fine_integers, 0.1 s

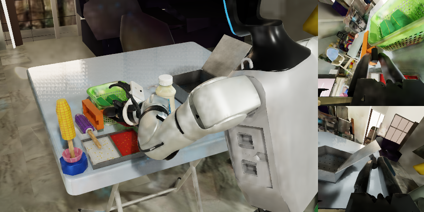R 245 -448 131, 94 -34 -3, -31 -90 31, 17. L 425 27 57, 92 4 -39, -25 -71 -66, 15. Camera -261 594 571, 58 -66 -48, -75 -66 0
24534,-44800,13083,19768,-279,18103,1718,42463,2681,5656,-21379,8423,-13934,1451

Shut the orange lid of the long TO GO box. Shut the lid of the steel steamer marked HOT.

25473,-42611,15019,20002,-557,18182,1120,42740,3608,6468,-21782,8244,-13539,1064
